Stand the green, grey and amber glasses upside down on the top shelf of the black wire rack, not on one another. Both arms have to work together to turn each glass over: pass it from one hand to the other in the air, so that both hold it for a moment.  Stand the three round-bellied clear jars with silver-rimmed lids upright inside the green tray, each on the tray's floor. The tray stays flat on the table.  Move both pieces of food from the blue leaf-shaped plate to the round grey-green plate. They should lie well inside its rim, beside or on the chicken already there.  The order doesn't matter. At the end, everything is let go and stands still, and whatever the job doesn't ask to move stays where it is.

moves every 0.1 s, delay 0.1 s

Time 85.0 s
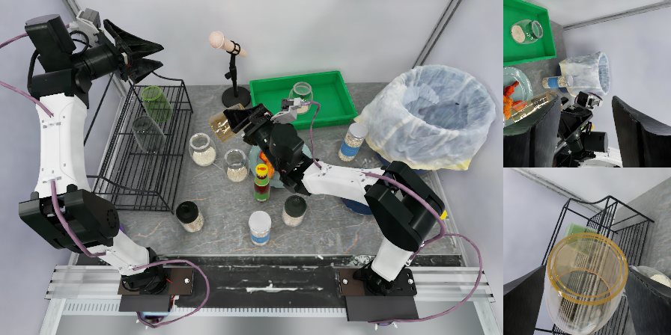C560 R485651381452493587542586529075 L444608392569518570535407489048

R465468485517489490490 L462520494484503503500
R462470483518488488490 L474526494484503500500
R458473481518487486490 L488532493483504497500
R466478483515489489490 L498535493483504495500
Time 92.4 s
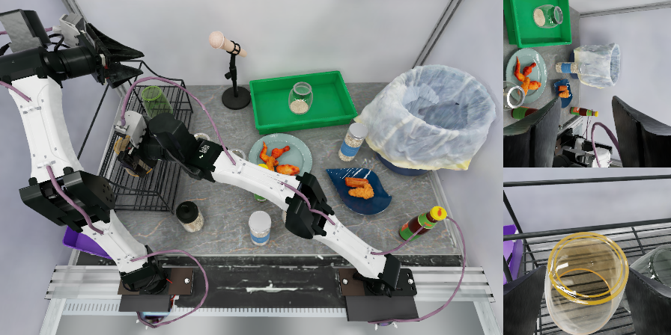C560 R414658356405518526525492596075 L433613390570530565539408501048

R502502493503499507490
R502491493503499507490
R502495494502500505490
R503500495
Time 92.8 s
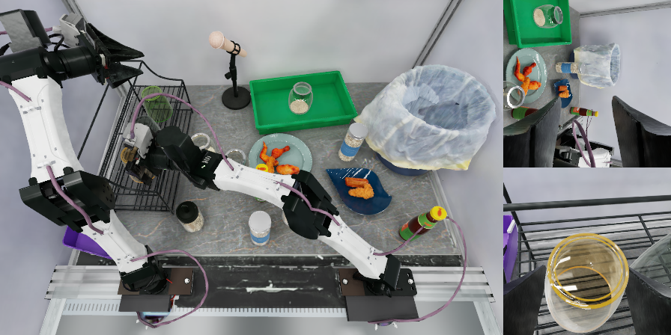C560 R414664355404513526525490596075 L433613390570530565539408501048

R504504495
R504505495
R504505495
R504506495498499497514
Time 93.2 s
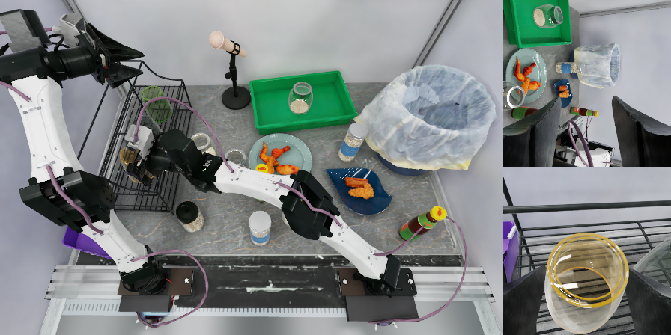C560 R414664355404509526525489596075 L433613390570530565539408501048

R504506496498499497514
R504506496498500497513
R505505496498500497500
R504505496498500497500
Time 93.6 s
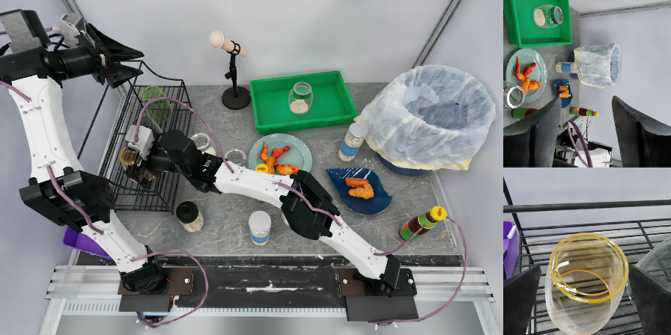C560 R414664355404509526525489596087 L433613390570530565539408501048

R504504496498500497500
R504502497498500497500
R504494497498500497500
R505486497498500497500
R505469498498500497500
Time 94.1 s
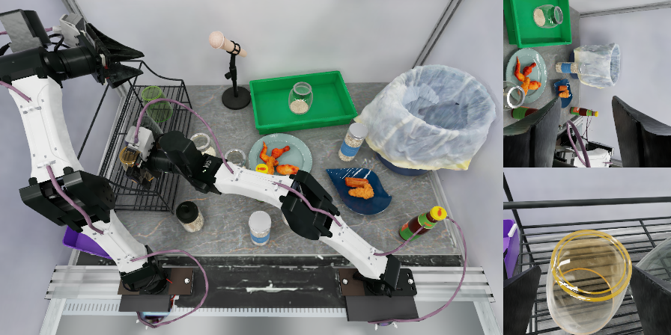C560 R414665355404510526525490596087 L433613390570530565539408501048

R504452498
R504441498
R505446497498500496500
R517476505494503491500
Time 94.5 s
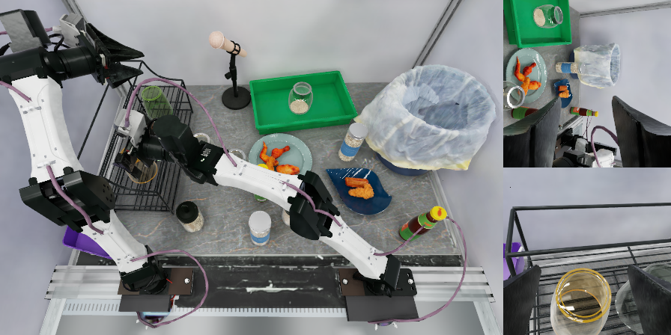C560 R414643355403502526526488596087 L433613390570530565539408501048

R526512513489506485500
R528545518485507480500
R536542524485509482500
R546517531488512488500
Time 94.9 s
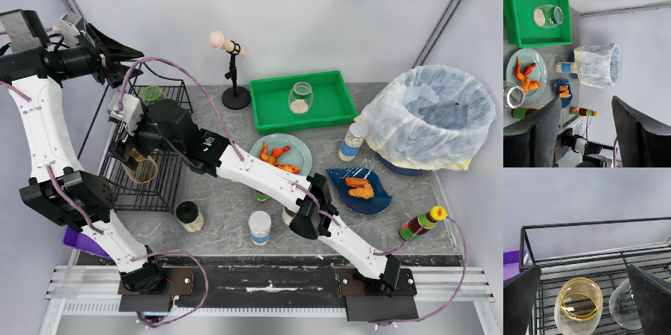C560 R417640355404509527526490596087 L433613390570530565539408501048

R553495534490514493500
R551487536492515496500
R547494535492514495500
R542511534491514493500
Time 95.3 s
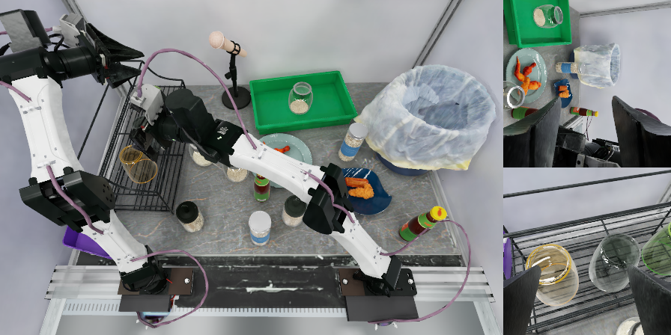C560 R429642364408518536535495593087 L433613390570530565539408501048

R537530534489514490500
R534542534488515488500
R532542533489515488500
R530544533489514488500
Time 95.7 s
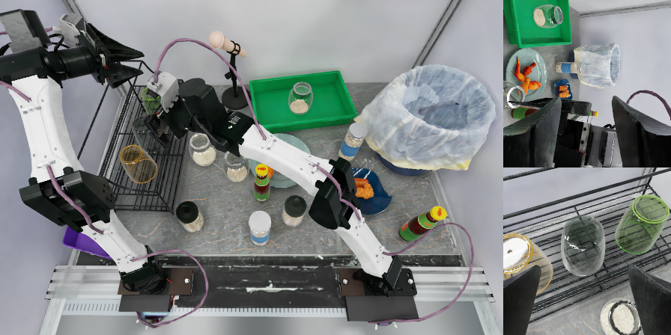C560 R437645374414523544545498589087 L433613390570530565539408501048

R529551534489514487500
R528559535488514486500
R527565534488514485500
R527566529488513485500
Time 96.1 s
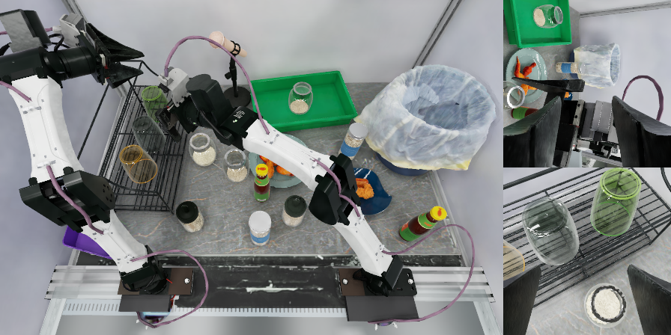C560 R443653382420531552554500584087 L433613390570530565539408501048

R526560524489512486500
R523547518491510488500
R518543512493508491500
R515540508494507492500
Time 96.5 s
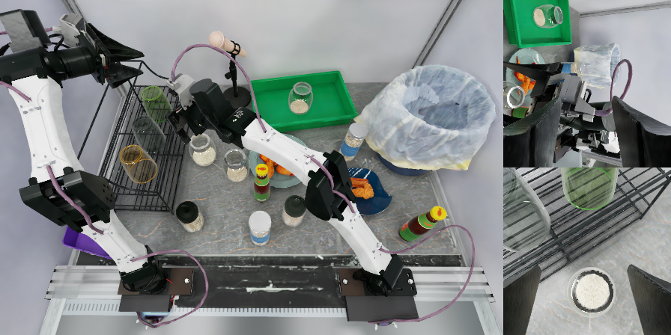C560 R448665388428542555561499580087 L433613390570530565539408501048

R513539506494506493500
R512538505494506494500
R510534505495505495500
R509532505495505496500
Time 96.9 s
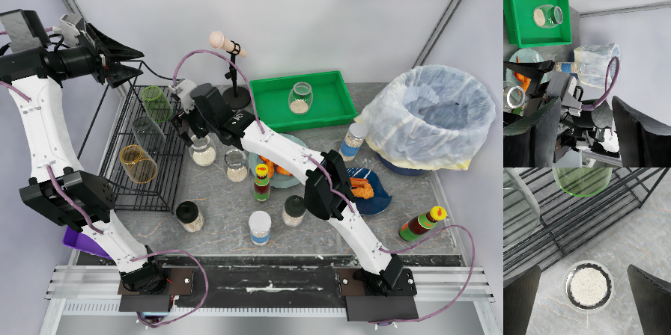C560 R449670389431545556562499578087 L433613390570530565539408501048

R509531505496504496500
R509531505496504496500
R510532505496504496500
R510528505496504496500
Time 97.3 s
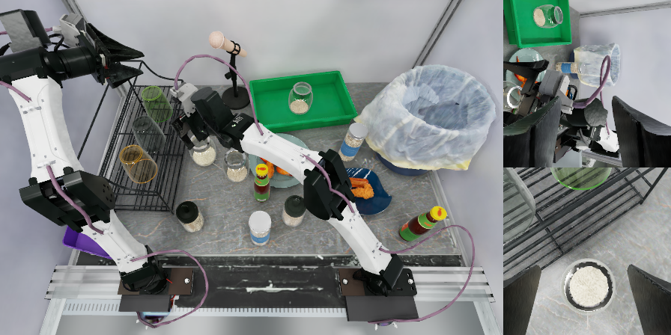C560 R449674389431546556563499578087 L433613390570530565539408501048

R509524505496504496500
R509520505496504496500
R509520505496504496500
R509520505496504496500
R509520505496504496500
R509520505496504496500
R509520505496504496500
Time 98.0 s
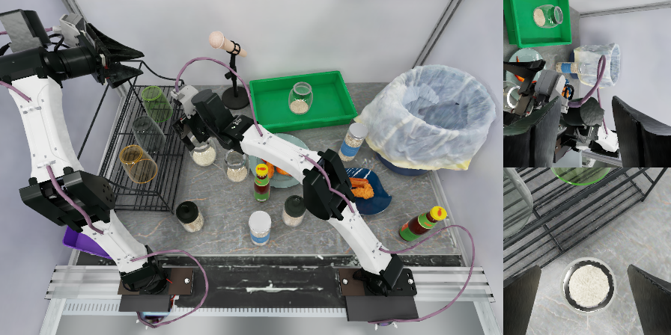C560 R449675389431546556563499578087 L433613390570530565539408501048

R509519504496504496500
R508515503497503497500
R507510501498502498500
R505506499
